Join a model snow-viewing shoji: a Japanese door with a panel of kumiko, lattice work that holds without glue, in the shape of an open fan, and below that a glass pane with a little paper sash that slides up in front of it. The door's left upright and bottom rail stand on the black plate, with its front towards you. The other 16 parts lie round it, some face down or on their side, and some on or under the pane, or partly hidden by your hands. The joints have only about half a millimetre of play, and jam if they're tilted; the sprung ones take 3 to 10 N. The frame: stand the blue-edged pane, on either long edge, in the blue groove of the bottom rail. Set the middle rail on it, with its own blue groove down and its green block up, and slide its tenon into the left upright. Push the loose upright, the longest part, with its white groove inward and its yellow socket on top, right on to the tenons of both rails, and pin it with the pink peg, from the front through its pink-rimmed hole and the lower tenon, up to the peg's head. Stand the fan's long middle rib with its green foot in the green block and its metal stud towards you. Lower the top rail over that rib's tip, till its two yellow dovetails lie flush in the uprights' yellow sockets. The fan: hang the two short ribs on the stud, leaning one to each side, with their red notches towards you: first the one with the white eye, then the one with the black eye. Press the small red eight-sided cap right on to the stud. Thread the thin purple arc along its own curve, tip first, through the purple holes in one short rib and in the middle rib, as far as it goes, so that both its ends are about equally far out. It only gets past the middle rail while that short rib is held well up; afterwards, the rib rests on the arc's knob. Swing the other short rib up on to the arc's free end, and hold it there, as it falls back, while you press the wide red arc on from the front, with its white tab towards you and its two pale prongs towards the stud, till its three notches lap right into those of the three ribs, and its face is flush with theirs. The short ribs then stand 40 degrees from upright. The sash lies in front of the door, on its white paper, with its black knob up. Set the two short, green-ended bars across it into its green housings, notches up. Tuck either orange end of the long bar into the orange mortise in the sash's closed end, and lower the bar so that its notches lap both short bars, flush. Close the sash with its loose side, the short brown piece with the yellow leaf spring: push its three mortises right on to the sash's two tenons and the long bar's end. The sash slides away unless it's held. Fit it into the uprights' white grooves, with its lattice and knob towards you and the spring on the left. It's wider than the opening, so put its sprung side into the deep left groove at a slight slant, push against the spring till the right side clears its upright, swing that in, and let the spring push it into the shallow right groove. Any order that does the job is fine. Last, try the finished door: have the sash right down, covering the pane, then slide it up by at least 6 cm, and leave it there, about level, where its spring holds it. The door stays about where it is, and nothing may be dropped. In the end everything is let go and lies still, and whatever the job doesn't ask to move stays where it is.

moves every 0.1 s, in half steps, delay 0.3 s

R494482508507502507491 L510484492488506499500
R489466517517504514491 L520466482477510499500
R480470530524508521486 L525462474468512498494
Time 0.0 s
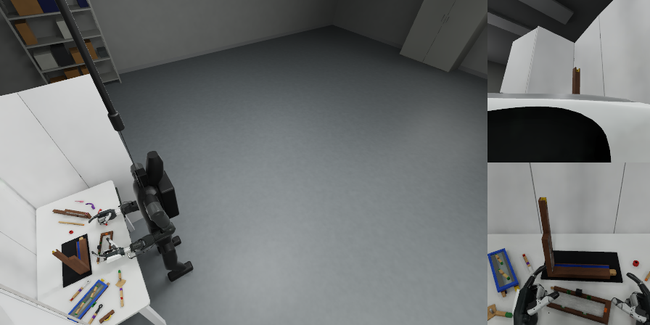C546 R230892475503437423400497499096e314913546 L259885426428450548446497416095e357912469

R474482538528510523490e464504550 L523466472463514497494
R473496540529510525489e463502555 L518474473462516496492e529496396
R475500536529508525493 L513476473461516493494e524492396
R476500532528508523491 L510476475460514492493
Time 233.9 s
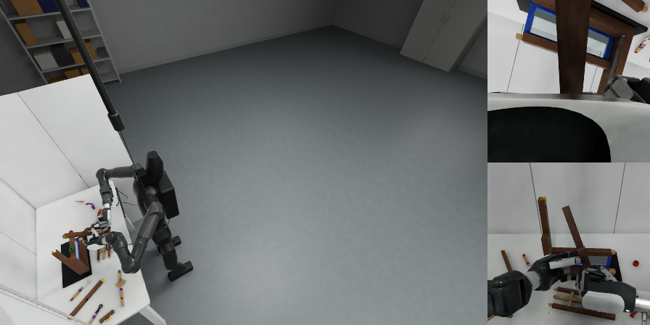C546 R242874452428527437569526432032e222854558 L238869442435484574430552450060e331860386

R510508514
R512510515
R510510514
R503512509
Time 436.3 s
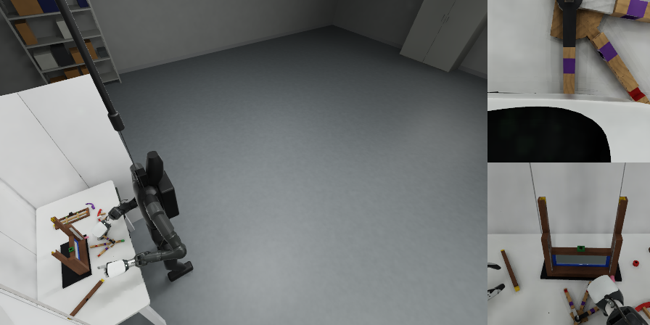C546 R233924463498600500454499411015e281911536 L278883392412544517455433441044e388897423

R504486498
R504474498
R502452497
R500434493
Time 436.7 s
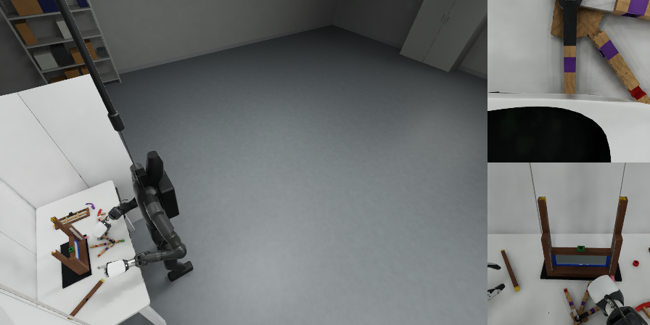C546 R233924464499600500453500412020e280911535 L278883392412544517455433441044e388897423

R498450492
R498472492
R502490497
R504496498
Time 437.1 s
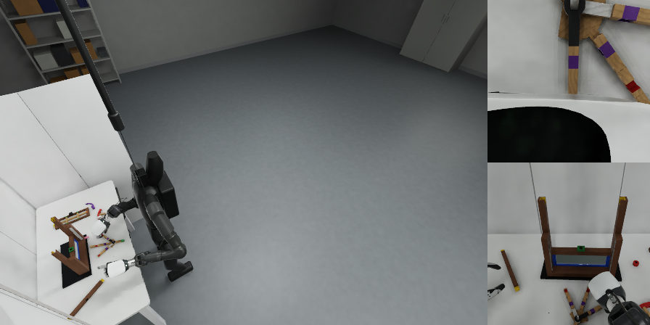C546 R234916464499600500453500412021e279910533 L278883392412544517455433441045e388897423

R502496497
R502496497
hold
hold
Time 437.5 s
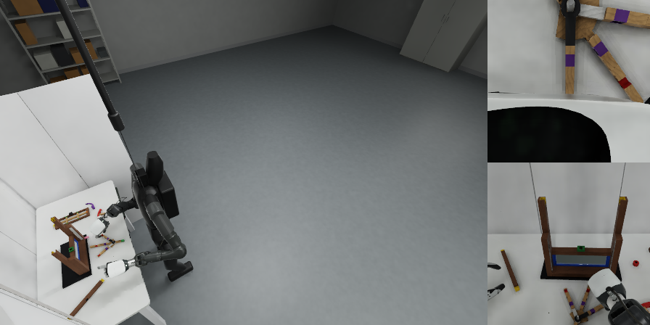C546 R234915463499600500453500412021e278909532 L278883392412544517455433441045e388897423

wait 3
R500518500
R499532502500502500500
R501542506504504498500
R504530505
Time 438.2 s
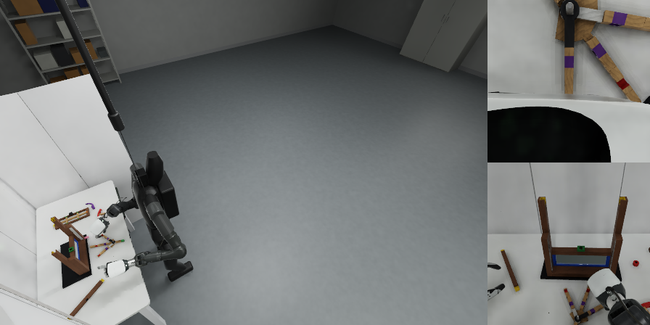C546 R234915462498600498454498411021e279910532 L278883392412544517455433441045e388897423

R502524501
R499520497
R500522500
R499518502
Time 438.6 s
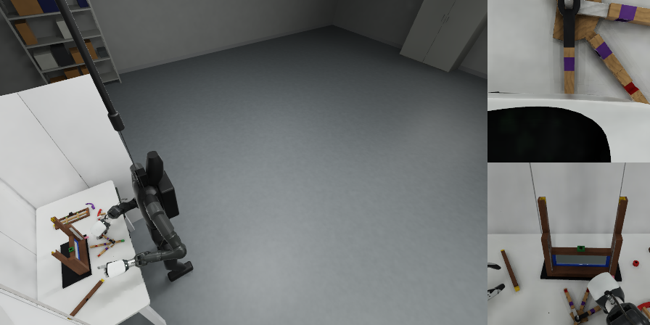C546 R234920463499600499452499412021e281910533 L278883392412544517455433441045e388897423

R498510496
R494502491
R494500494
R494498491
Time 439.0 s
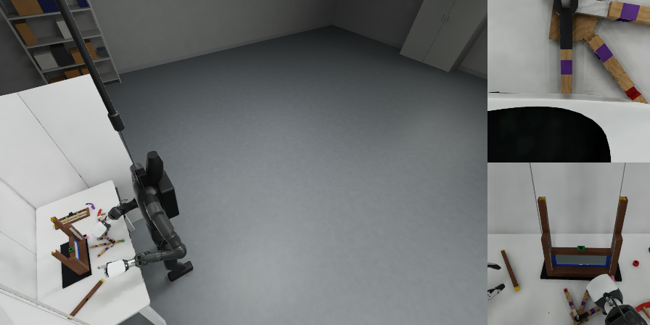C546 R234923462500600500452500412021e281911534 L278883392412544517455433441045e388897423

R493498488
R495498489
R496498495
hold
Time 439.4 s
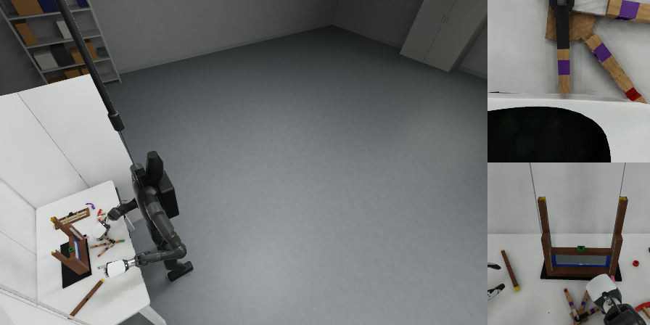C546 R233924461500600501452501412021e281910533 L278883392412544517455433441045e388897423

hold
R501492506
R505484511
R504460508
R501442503
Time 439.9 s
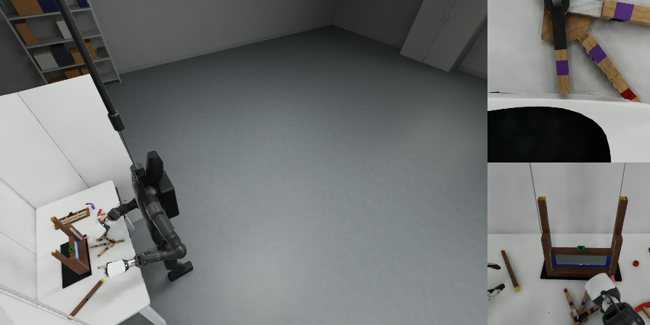C546 R233923461500600500452500412021e280910532 L278883392412544517455433441045e388897423

R498452496
R498474492
R499496497
hold
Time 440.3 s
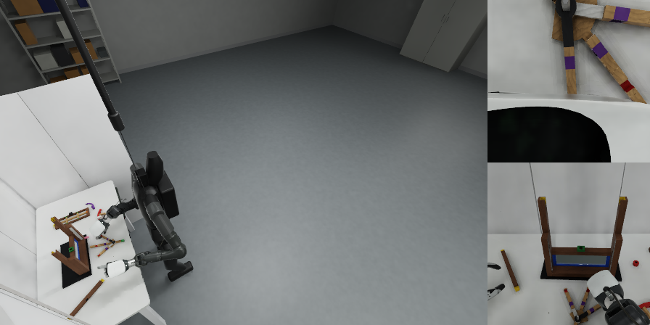C546 R233915462499600500451500413021e279909530 L278883392412544517455433441045e388897423

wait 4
R479486513498492511500
R459472525498486521500
R445462538498482528505
R447460539498480528505
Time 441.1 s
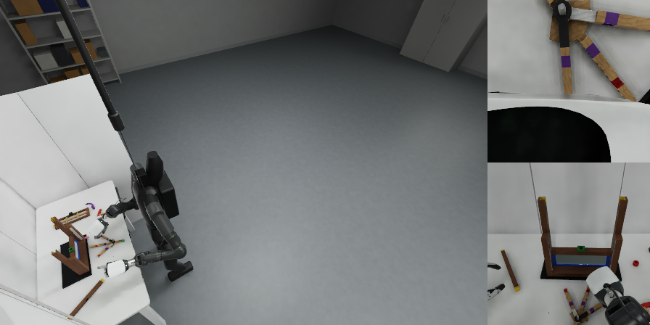C546 R233914462498600499454499411021e276909532 L278883392412544517455433441045e388897423

R453460541500478529505e422472594
R459462542501476527505e416460603
R466466543504472527505
R474468543505472525500
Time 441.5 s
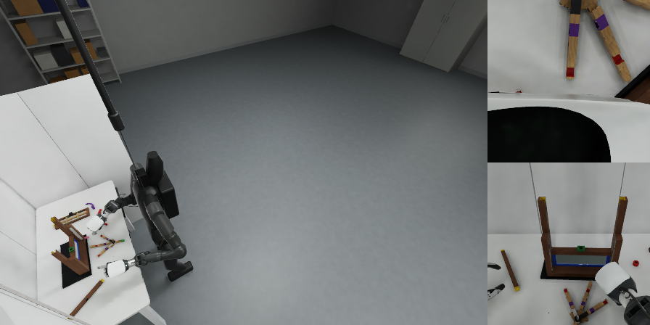C546 R224908468482598497468491406022e266906545 L278883392412544517455433441045e388897423

R483474547507470522505e439438601
R488476550508470520505e437424607
R492480555509470518505
R499482555510468514505
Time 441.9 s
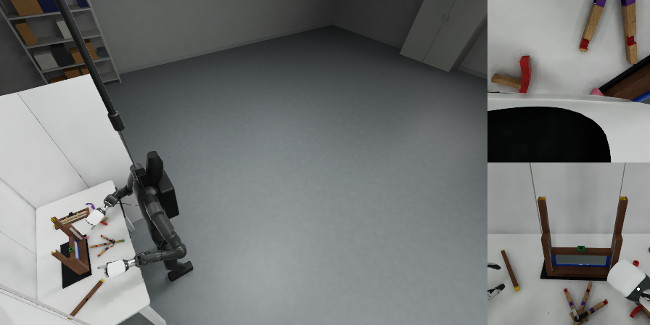C546 R220902476469595493490489401023e254897563 L278883392412544517455433441045e388897423

R507490565512468508505e470402605
R508494573511468505505e477388610
R511500580510470499506
R513502581509472494505
